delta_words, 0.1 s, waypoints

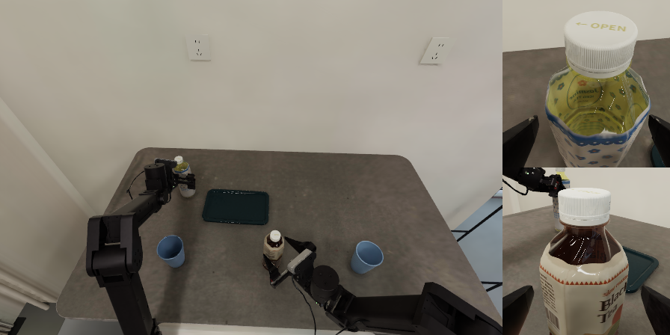R 82 705 321, -61 17 78, 79 1 62, 87. L -274 709 628, 16 48 86, 98 -1 -18, 88. Camera 840, 0 73 68, 100 0 0

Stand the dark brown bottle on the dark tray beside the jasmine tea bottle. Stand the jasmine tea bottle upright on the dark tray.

R left 6 down 1 away 5 ccw 1 close 40 L right 1 down 3 away 8 tipaway 1 close 40
